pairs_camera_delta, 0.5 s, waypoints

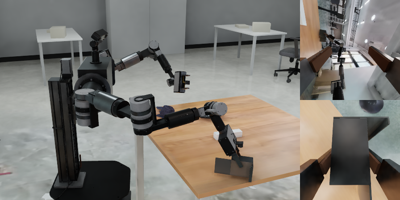R 416 284 1493, 51 85 15, -27 33 -90, 51. L 241 -116 2061, 34 3 -94, 7 -100 -1, 74. Base. Head -14 36. Camera 851, 0 -94 -34

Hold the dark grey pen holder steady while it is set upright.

R: position x=-38 y=-61 z=-12 rotation rx=+2.4 ry=-3.3 rz=+9.2 grip=-40 | base forward=+0 left=+0 turn_left=+0.0 | head pan=+0.1 tilt=-0.1
